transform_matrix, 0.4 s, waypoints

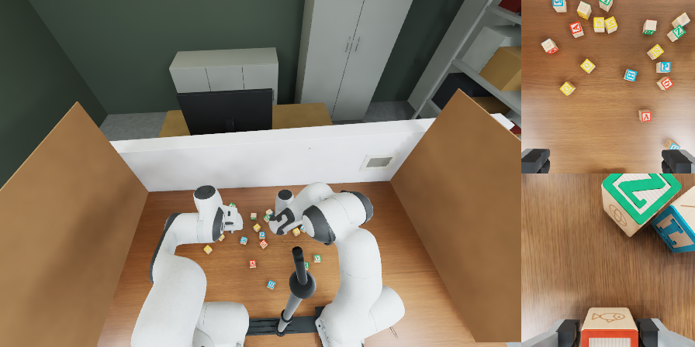R 494 -60 19, 0 0 -100, 100 -6 0, 38. L 321 237 314, -4 0 -100, -2 -100 0, 78. Camera -62 59 1166, 63 -1 -78, -5 -100 -3
right matrix: 0.065 0.998 -0.001 0.494 0.998 -0.065 -0.001 -0.060 -0.001 -0.001 -1.000 0.019; gripper: 0.038
left matrix: 0.999 -0.018 -0.041 0.321 -0.018 -1.000 -0.003 0.237 -0.041 0.003 -0.999 0.314; gripper: 0.078

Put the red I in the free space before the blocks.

right matrix: 0.066 0.998 -0.001 0.494 0.998 -0.066 -0.001 -0.061 -0.001 -0.001 -1.000 0.019; gripper: 0.023
